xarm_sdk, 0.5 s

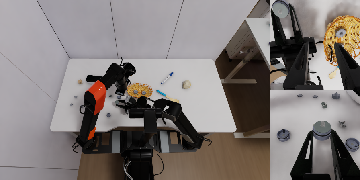R 230 143 54, 27 95 -16, 96 -27 0, 26. L 276 98 129, 10 -9 -99, 94 -32 12, 40. Camera -167 38 937, 49 -1 -87, 0 -100 1
right.set_servo_cartesian([230.0, 143.4, 53.8, 179.1, -80.9, 75.1])
right.set_gripper_position(231)
left.set_servo_cartesian([275.9, 98.1, 128.8, 172.9, 2.8, 70.9])
left.set_gripper_position(361)

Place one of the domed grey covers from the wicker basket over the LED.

right.set_servo_cartesian([230.0, 143.3, 53.6, 179.3, -80.8, 75.0])
right.set_gripper_position(4)
left.set_servo_cartesian([338.1, 26.2, 71.3, 169.7, 6.6, 79.5])
left.set_gripper_position(372)
